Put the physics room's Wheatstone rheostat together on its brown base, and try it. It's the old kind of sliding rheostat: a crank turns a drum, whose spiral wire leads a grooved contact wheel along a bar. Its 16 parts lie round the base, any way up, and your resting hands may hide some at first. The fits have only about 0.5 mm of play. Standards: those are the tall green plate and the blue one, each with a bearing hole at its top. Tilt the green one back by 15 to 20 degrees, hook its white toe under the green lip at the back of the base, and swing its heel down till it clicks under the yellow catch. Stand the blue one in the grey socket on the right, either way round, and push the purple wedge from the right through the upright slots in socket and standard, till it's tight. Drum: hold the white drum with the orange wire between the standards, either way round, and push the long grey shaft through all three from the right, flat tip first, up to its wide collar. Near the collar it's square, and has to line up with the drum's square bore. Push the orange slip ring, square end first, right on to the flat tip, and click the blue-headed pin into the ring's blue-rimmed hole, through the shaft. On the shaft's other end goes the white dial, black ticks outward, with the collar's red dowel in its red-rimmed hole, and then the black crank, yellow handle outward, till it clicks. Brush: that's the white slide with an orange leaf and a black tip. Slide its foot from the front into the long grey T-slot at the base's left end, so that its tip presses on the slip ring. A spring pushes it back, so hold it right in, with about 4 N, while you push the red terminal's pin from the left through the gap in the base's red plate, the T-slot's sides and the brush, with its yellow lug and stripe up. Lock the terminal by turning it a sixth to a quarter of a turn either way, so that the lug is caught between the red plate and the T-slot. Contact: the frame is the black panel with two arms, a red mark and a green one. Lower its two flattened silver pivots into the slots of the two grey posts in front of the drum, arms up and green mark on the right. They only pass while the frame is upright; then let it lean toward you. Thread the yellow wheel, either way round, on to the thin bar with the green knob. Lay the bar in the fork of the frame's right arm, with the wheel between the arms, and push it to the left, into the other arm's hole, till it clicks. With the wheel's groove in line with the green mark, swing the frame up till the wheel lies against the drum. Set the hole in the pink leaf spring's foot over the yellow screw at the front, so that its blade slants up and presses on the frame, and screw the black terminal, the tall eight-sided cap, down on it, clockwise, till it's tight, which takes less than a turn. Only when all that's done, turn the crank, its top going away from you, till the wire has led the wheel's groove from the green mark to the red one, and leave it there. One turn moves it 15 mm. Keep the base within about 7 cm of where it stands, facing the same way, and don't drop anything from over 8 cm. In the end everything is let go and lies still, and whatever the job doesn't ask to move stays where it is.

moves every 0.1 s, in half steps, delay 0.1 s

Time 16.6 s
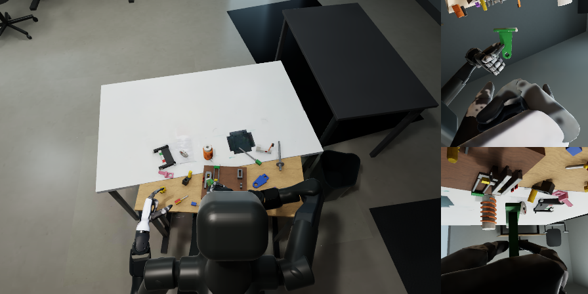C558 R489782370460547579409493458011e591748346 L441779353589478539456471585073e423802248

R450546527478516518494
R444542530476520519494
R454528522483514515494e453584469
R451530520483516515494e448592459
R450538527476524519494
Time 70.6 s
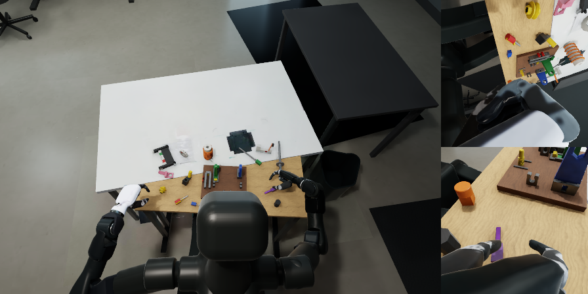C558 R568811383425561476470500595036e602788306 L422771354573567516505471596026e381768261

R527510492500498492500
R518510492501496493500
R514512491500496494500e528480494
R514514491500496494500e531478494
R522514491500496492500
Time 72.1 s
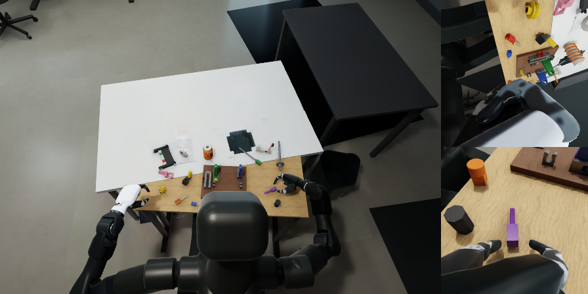C558 R574815380431567474466501594036e610783303 L422771354573567516505471596026e381768261

R489512495e507496496
R490512493
R497508497
R499504499
hold
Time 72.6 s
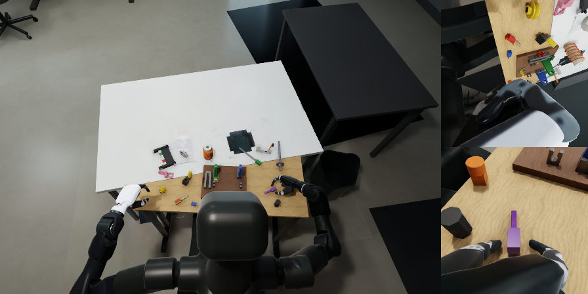C558 R571817379431568473464500593036e610784302 L422771354573567516505471596026e381768261

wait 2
R500502500500502500467
R500500500500500500467
R501500499500500500491
R500500500500500500490
R500500500500500500490
R500488500
R501476501
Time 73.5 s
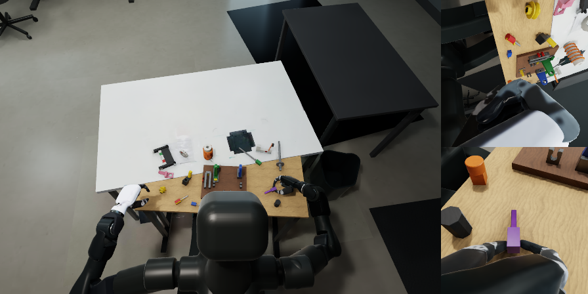C558 R571817379431568474465501594015e610783302 L422771354573567516505471596026e381768261

R499466501
R501464501
R501462501
R502462504
R500472506
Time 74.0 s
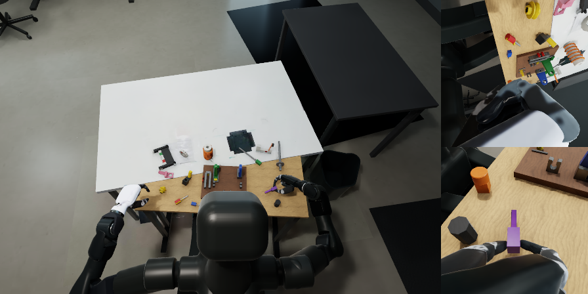C558 R571812378432568473465502594015e612782302 L422771354573567516505471596026e381768261

R500484506e511488503
R500492503e508490500
R503494503
R500494503
R497494503
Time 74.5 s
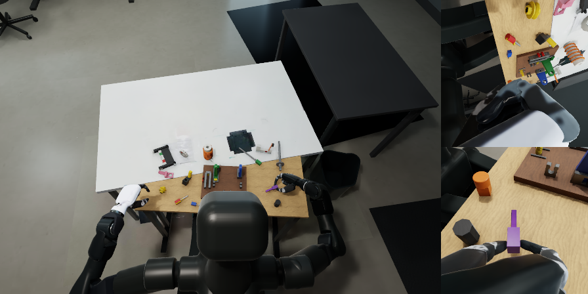C558 R571810379432568473465502594015e613781302 L422771354573567516505471596026e381768261

R499496501
hold
hold
hold
R478502518501510501490 L517514519496502504471
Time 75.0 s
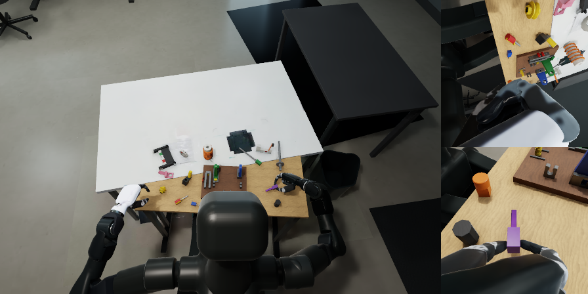C558 R571809379431568473465501594015e613781302 L422771354573567516505471596026e381768262

R458504535503520506490 L535528539493504507471
R454504531502514507490 L536520537496506507491
R450506527500514508490 L539514543497508511500
R451506534500518508490 L542520548496508516500e535552591
R447506538502520510490 L552522552496508516500e552568602
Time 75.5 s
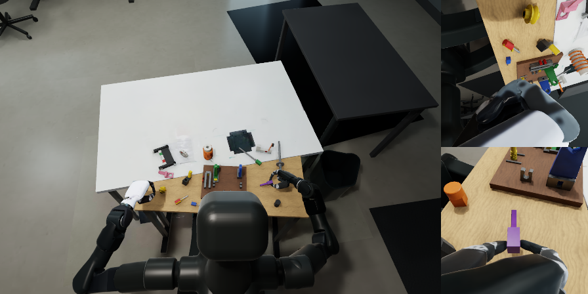C558 R565810386426565484479500598015e608784304 L428779361567574510510478597000e382770273

R444504535500520511490 L565516559500508511500
R444504535497520511490 L571518556499510513500
R447504532497518511490 L565516554499510513500
R451504528497516509490e435528516 L565516554499510513500
R454506522497514509490e434528512 L564520552498510514500e564530583
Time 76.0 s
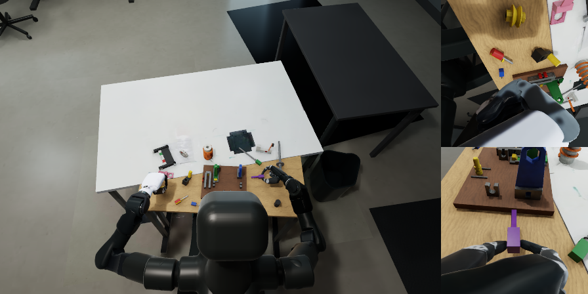C558 R555811395420560498497500600015e597790308 L439786372555583503519484597000e393780294

R452506521497512511490 L563520549496510516500e573534580
R459508514497508509490 L571520551498510514500
R471510511499504504490 L572522549498510514500
R476510508499504501490e452516504 L568522548496510516500
R486508503e453516500 L565522548498510517500e575514563
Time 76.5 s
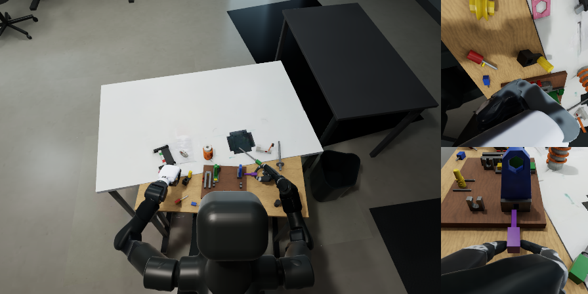C558 R547813398418557503505501600015e587794310 L452793383542591497526491596000e406785310

R482502499 L565522548496510518500e582516559
R489502497 L570524545495510514500
R499504499 L573526545496508513500
R501504499e469510498 L568526548496504513500
R503504497e463512498 L566526544496504513500
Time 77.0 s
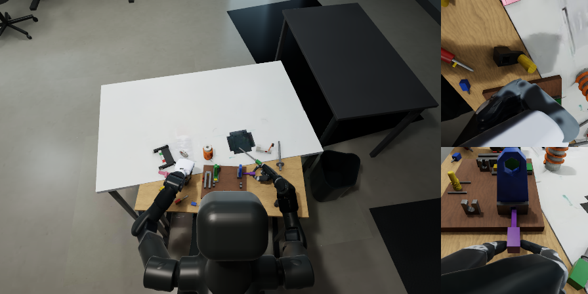C558 R545813399418556504505501600015e581796310 L464801394527596491532500595000e421786323

R491500497 L568524545496502513500e584500539
R491504497 L566524544496502513500e587500536
L567524534495502509500
R504502498e465506502 L549512521
Re459508502 L536506520499504504500
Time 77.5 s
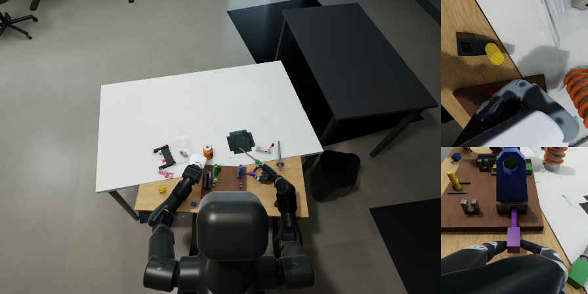C558 R546814399418557504505501600015e577797310 L478808403517598486532508595000e438785331

R496498502 L532508522497504506500
R496502499 L527508521497504506500e541492515
R503502500 L527504518499506504500e538496512
R506500500e473502505 L524502512
Re470502505 L514506508
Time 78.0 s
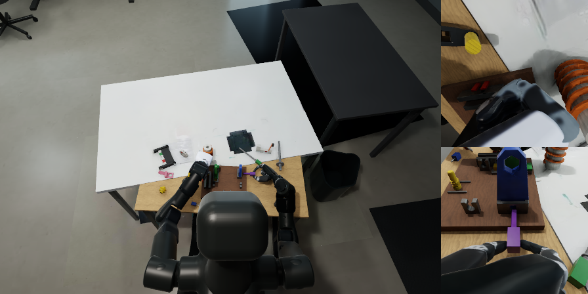C558 R545814399417556504506501600015e573798310 L482810407512598484534511594000e444784334

R496498502 L509508508499502501500
R497500500 L506514506
R503502500 L507514504
L509512503500504500500
L506508503
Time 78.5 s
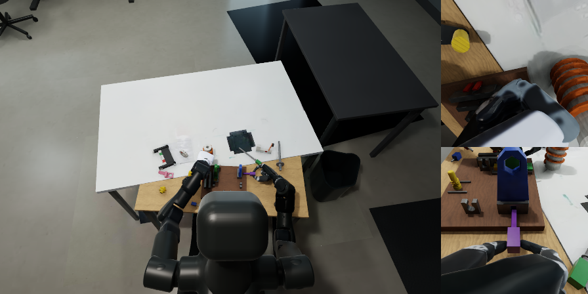C558 R545814399417556504506501600015e570798310 L484813409512598483535512593000e447783335

Re486500503 L503506500
Re486500503
hold
hold
hold
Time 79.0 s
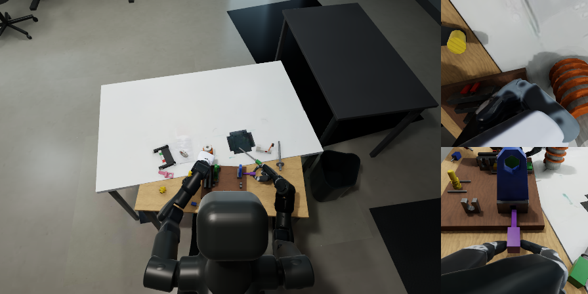C558 R545814399417556504506501600015e568798310 L484813409512598483535512593000e447783335

hold
hold
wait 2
L500502500
L500508500
L500512500
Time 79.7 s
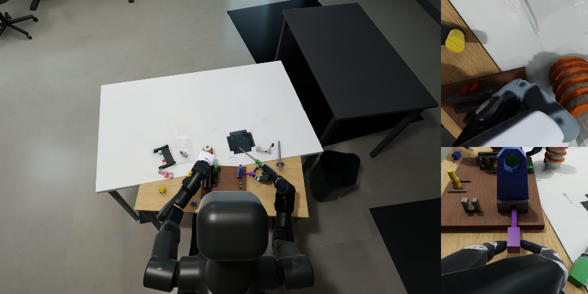C558 R545814399417556504506501600015e568798310 L484813409512598484536511593000e447783335

L500516500
L500518497
L497518497
L497520494
L496526493
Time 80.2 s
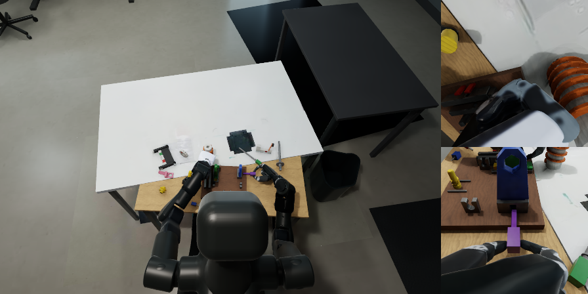C558 R545814399417556504506501600015e568798310 L485814410512598485536509593000e447784335

L496528493499498501500
L494530492
L494530489
L491530480494498503500
L487532473494498503500
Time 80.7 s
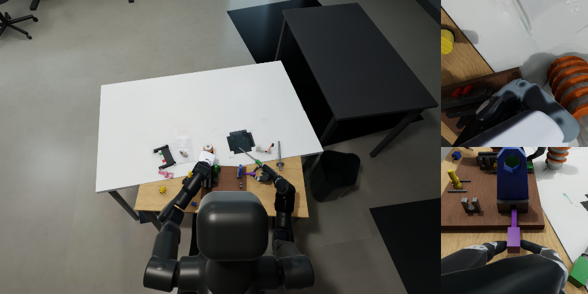C558 R545814399417556504506501600015e568798310 L485815411512598488537507593000e447784334

L488534475494498503500
L487538476492498503500e507506496
L487540479490498502500e510502498
L487544479489496503500e510500501
L487546479489496503500e510500501
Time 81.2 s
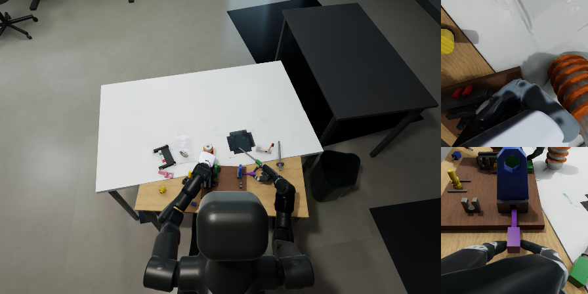C558 R545814399417556504506501600015e568798310 L485815410513599490537504593000e447786333

L490548479489498503500e510500501
L490546479489498503500e510500501
L488546478489498503500e511500503
L488544478487498505500e511500503
R496498499500498500490 L487544479487496505500
R493496496500496503490 L487542479489496503500
R494496497 L487542479489498503500
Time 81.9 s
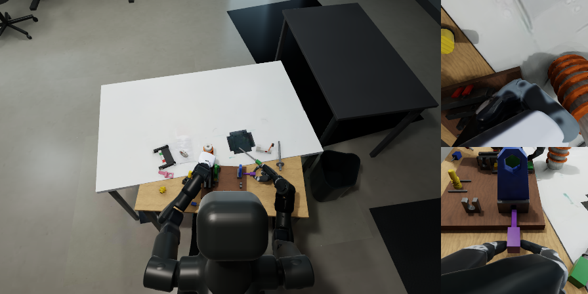C558 R545814399417556503505501600015e568798310 L485815410513599490537504593000e447786333

L488542480489498503500
L488542480489498503500
L487542479489498503500
L487540479489498503500
L487542479489498503500
L488542480489498503500
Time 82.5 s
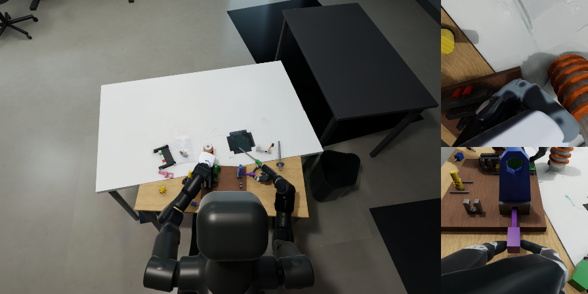C558 R544813398417555503504501600015e568798310 L485815410513599490537504593000e447786333

L488542480489498503500
R499500501 L488544480489496503500
L487544479489498503500
R494500500 L487544479489498503500
R492500500 L488544480489498503500
R490500502 L487544479489496503500
R490500502 L488546478489496503500
R487500502 L487544479489498503500
R483500500 L487544479489498503500
R480500500 L487544479489496503500
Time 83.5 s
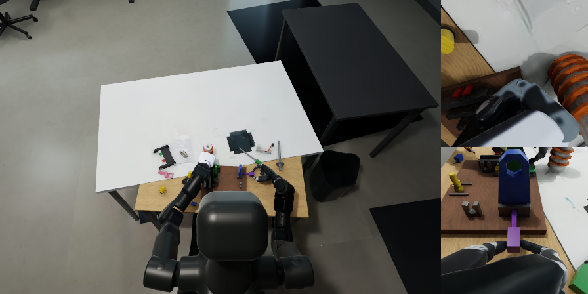C558 R543813399416555503504501600015e567798311 L485815410513599490537504593000e447786333

R483500500 L487544479489496503500
R483502500e475500503 L487544479489498503500
R483502500e473500505 L488544480489498503500
R477498501 L488544478489498503500
R480498500 L487542479489496503500
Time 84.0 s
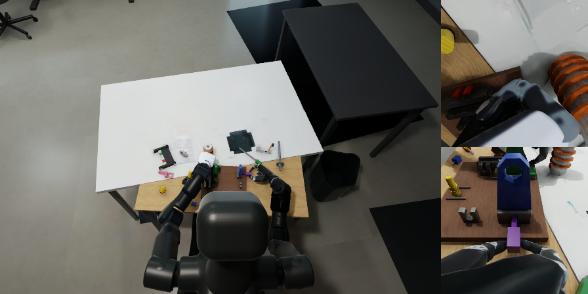C558 R539814399416555502504501600015e563799311 L485815410513599490537504593000e447786333

R483500500 L487542479489496503500
R483500500 L487544479489498503500
R483500500 L488542480489498503500
R484500502 L488542480489498503500
R489500500 L487544479489496503500
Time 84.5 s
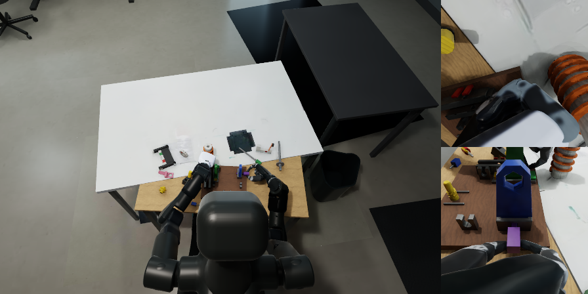C558 R536813399416555503504501600015e561799311 L485815410513599490537504593000e447786333

R493500499 L487544479489498503500
R496500499 L488544480489498503500
L488542480489496503500
L487544479489496503500
L487544479489498503500
L488542480489498503500
L487542479489498503500
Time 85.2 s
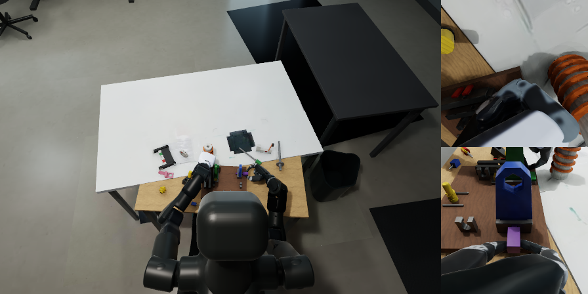C558 R535813399416555503504502600015e560799311 L485815410513599490537504593000e447786333

L487542479489498503500
R497502500493498502490 L488542480489496503500
R494502500484498502490 L488544480489496503500
R492498503490498502490 L487544479489498503500
R486496503500498500490 L487544479489498503500
R480496500514498500490 L487544479489496503500
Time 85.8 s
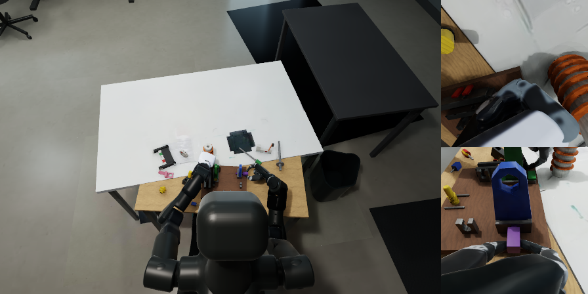C558 R535813399416555500504507600015e560798312 L485815410513599490537504593000e447786333

R474494492521496501490e472514474 L487544479489496503500
R470496485521494504490e474516467 L490546479489498503500
R463498481516492504490 L488546478489498503500
R457498487503490506490 L488544478489498503500
R452498493492488506490 L488544478487498505500
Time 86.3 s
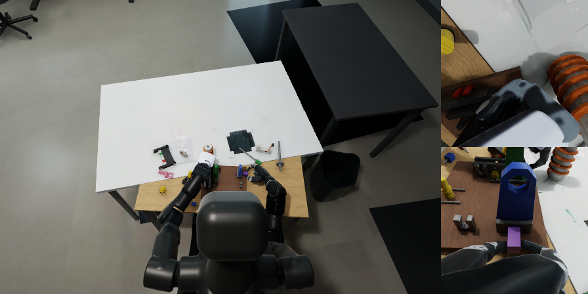C558 R535813399418556509506493600015e557800309 L485815410513599491537504593000e447786333

R445498500483488506490 L488544478489498503500
R441490504480488506490 L488544478489498503500
R443490501486488506490 L488548478489498503500
R442486497494486506490 L492552476486498503500
R438482493499486507490 L494554475486498503500
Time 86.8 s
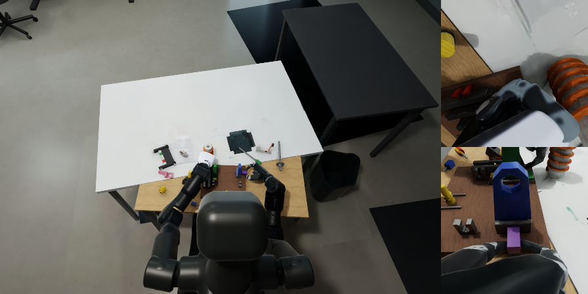C558 R534813400417556504507503600015e557798312 L484815411513599492536503593000e446786332

R432480493499486507490 L494556475486498503500
R500500500500500500490 L495552473486498503500
R500500500 L496548472486498503500
R494498497 L496548472486498503500
R494498497 L496548472486498503500
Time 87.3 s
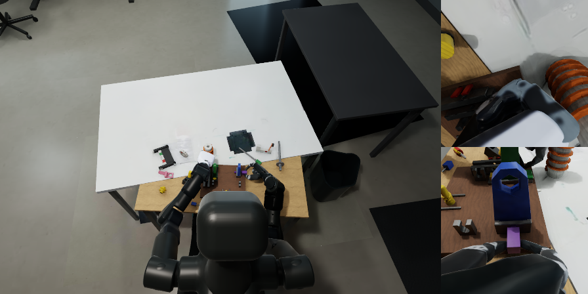C558 R534813401417556504508504600015e557798313 L484815411513599492536503593000e446786332

R494500497 L496548472486500503500
R494500497 L496548472486500503500
R494500497 L496550472486500503500
R494500497 L496550472486500503500
R494500497 L496550472486500503500
R494500497 L496550472486500503500
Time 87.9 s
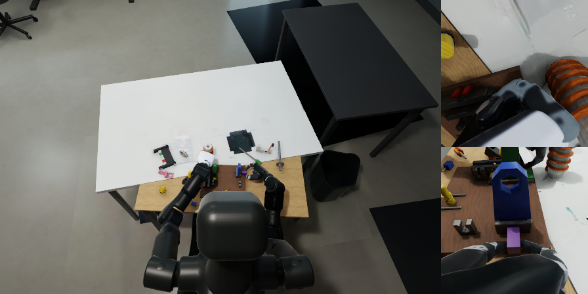C558 R534813401417556504507504600015e557798313 L484815411513599492536503593000e446786333

R494500497 L496548472486500503500
R496500499 L496548472486500503500
R501502499 L497540475486500503500
R508502500 L495530479486500503500
R506502500497500500523 L495524482486500503500
R506502500499500499523 L495516485486498503500
R521492495499502499514 L496508490489498503500
R545480496500504497505 L494500494490500502500
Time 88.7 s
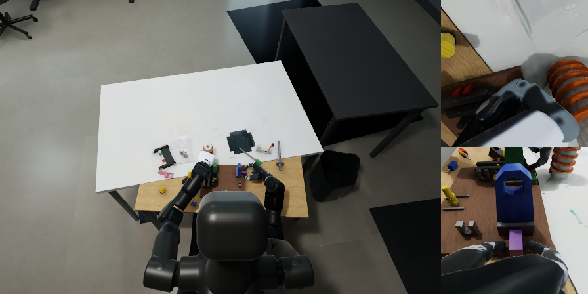C558 R533813400417555501504504600026e558798313 L484815411512599489536506593000e447785333

R562470482504506496500 L494492494493500502500
R574466471507508493500e525512480 L496484496e504498504
R570474470506508494500e522512477 L497482497
R566480466506508494500 L497474500
R566476460507506493500 L500464500
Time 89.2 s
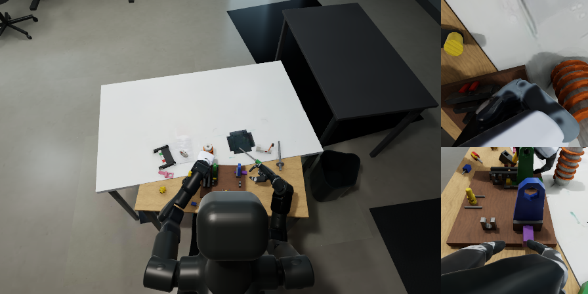C558 R541805394417556502503500600028e562799310 L484813409511598484536511593000e447784335

R572472456508508491500 L497458503
R575474456508508491500 L499450507507504504540
R575472453507508493500 L499448507510508507540
R575474453505510491500e573506459 L496446510512510508540
R577472454507510490500 L495462511514512511534
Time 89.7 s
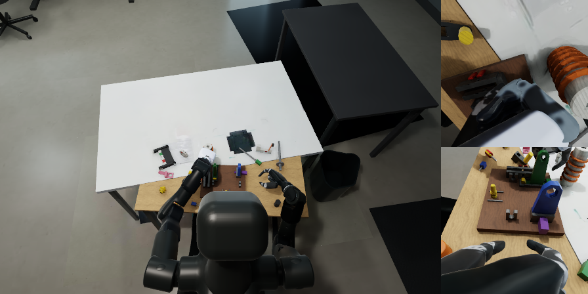C558 R552797383419558506503493600028e570801303 L485804409509599486539509592036e447781337

R578474453508508488500 L495478511517516514525
R577474451507508490500 L493488510517516517511
R577474451507508490500 L490492510517516517500e472492501
R578472453507510490500 L492494509516516515500e470492499
R575470453507510490500e581482447 L490494510516516515500
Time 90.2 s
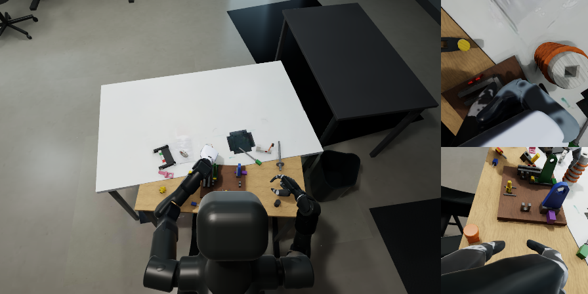C558 R564789371422561511502486599028e586801293 L486800411497600499551502586062e443780338

R575470453507508490500e582476443 L490494510517516514500
R578470453507510487500 L490494510519516515500
R578470453507510487500 L490496507517514517500
R572468453507508490500e572466433 L490498507516514515500
R572468453507508490500e575458425 L492496509516516515500
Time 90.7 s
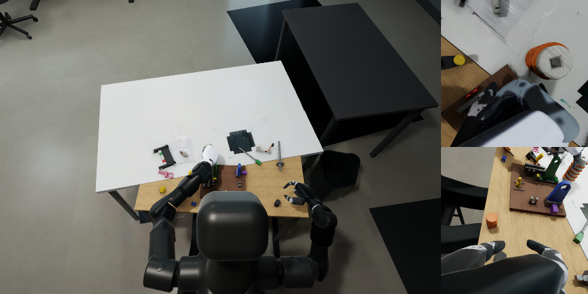C558 R575781359424563515502479598028e600797282 L486798414486598515563497577062e438779337

R575474456505510489500 L490498507516516515500
R568476460505510489500 L489498509517518517500
R556478468505508491500e547460437 L492498509517518517500e466484501
R545480473504508493500e548456438 L490498507516514515500e468480505
R545490476501508490500 L488492510517514517500
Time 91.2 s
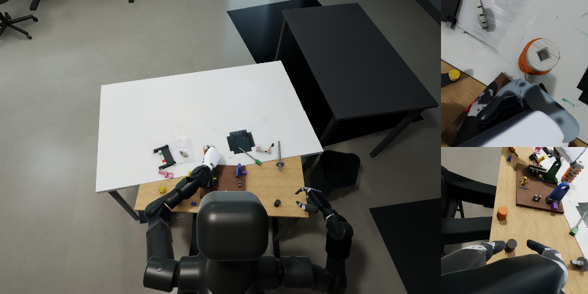C558 R586774350426564519503474597028e611790269 L486799415478593530576497565062e433778336

R538490481503506491500 L489484514519514515500
R532488486503506494500e526470461 L490486513516512512500
R525490494501506496500e527468465 L492492509512508508500
R523498497500506494500 L493492510516514512500
R517500500500506494500 L493490513522522521500e472478504
